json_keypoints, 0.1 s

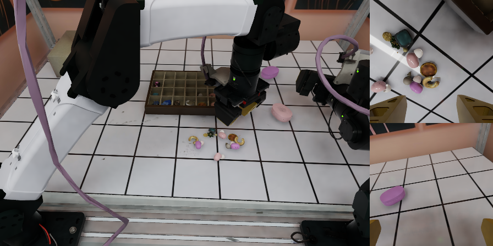R 362 -337 101, 97 -11 -22, -13 -98 -11, 93. L 250 -101 76, 2 -3 -100, 63 -77 3, 40. Camera -151 4 468, 69 3 -72, 3 -100 -1
{"right": {"points": [245.5, -324.4, 127.6, 369.3, -281.6, 106.8, 354.1, -392.9, 94.4]}, "left": {"points": [246.9, -97.9, 195.6, 268.6, -124.3, 76.7, 230.5, -77.7, 74.7]}}

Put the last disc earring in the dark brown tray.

{"right": {"points": [245.4, -324.3, 127.5, 369.3, -281.5, 106.9, 354.1, -392.8, 94.4]}, "left": {"points": [243.1, -99.3, 181.9, 264.2, -122.6, 62.1, 223.8, -76.9, 61.7]}}
